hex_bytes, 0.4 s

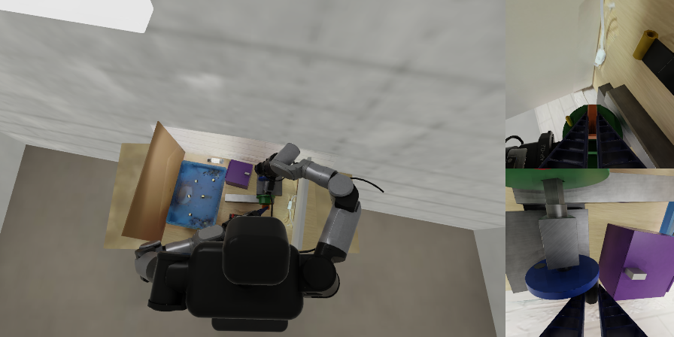R 52 1258 366, -27 96 1, -96 -27 4, 17. L 75 1275 200, 79 38 48, -44 90 1, 11. Camera 1362, 1 95 30, 100 -1 0

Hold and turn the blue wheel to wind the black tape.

800800800800800800FFF79580083D800800800FFF
